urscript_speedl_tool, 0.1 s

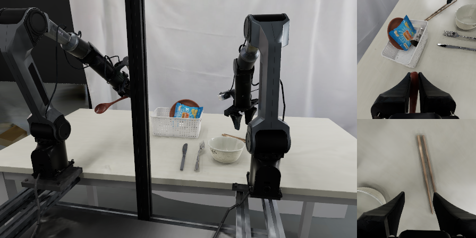R 244 323 922, 10 99 12, 85 -14 51, 50. L -168 217 952, 60 72 35, 22 27 -94, 11. Camera 413, 0 31 95, 100 0 0

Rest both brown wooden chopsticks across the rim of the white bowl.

speedl(in_tool([-0.021, 0.101, 0.092, 0.42, -0.11, -0.71]), a=5) # right
rq_move(127) # right
speedl(in_tool([0.000, 0.000, 0.000, 0.00, 0.00, 0.00]), a=5) # left
rq_move(255) # left
